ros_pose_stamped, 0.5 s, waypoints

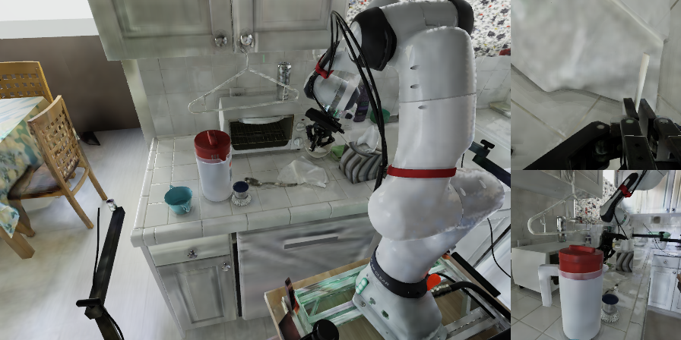R 582 -110 284, 6 28 -96, 84 51 20, 4. Camera -216 437 925, 73 -26 -63, -34 -94 0
pose: {position: {x: 0.5819, y: -0.1098, z: 0.2843}, orientation: {x: -0.476, y: -0.867, z: -0.139, w: 0.042}}
gripper: {position: 0.0038}

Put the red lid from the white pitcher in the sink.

pose: {position: {x: 0.5893, y: -0.1147, z: 0.2781}, orientation: {x: -0.472, y: -0.870, z: -0.139, w: 0.032}}
gripper: {position: 0.0251}
